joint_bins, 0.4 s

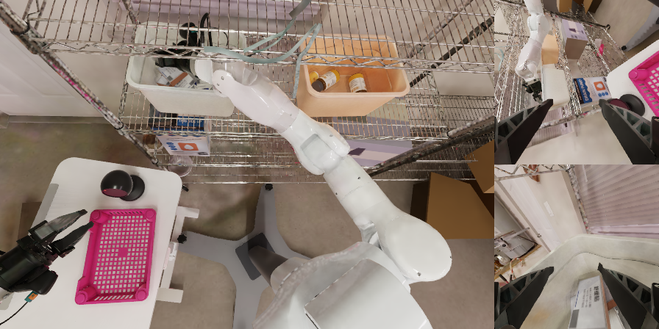R joints -17 -81 44 -54 80 33 -28, 754 -6 346, 87 33 -36, 19 -91 -37, 81. L joints 133 31 -84 -62 63 -59 89, 431 382 294, 30 -87 -40, -12 38 -92, 83. Camera 225 91 876, 21 -22 -95, -52 -85 8

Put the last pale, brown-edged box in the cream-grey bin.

109 108 129 92 108 68 83 240 128 128 128 128 128 128 128 245
